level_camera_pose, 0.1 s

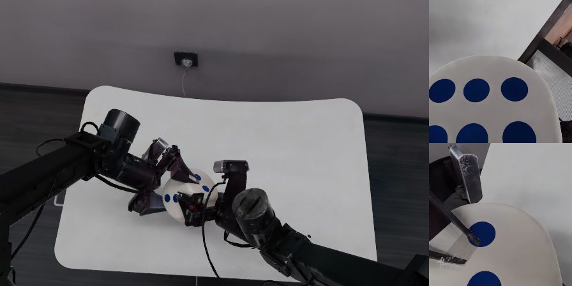R -35 760 204, -70 49 52, 67 70 25, 73. L -52 761 207, 81 55 -21, 58 -68 46, 73. Camera 899, 1 92 39, 100 -1 0
R491690301430549552567570525073 L487690302581555479558432546073

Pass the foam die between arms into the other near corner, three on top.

R491690301430549552567570525039 L487690302581555479557432546033
